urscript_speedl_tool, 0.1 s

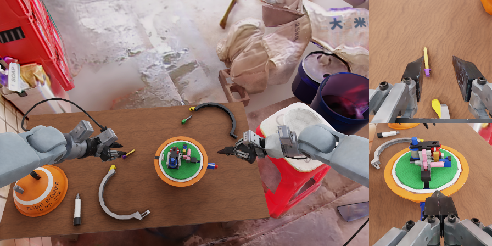R 119 779 334, -87 49 10, 11 -1 99, 0. L -225 834 366, 46 83 32, 57 -1 -82, 33. Camera 1381, 0 87 50, 100 0 0

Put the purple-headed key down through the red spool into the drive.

speedl(in_tool([0.000, 0.000, 0.000, 0.00, 0.00, 0.00]), a=5) # right
rq_move(255) # right
speedl(in_tool([-0.100, -0.022, 0.017, 0.15, 0.21, -0.13]), a=5) # left
rq_move(170) # left
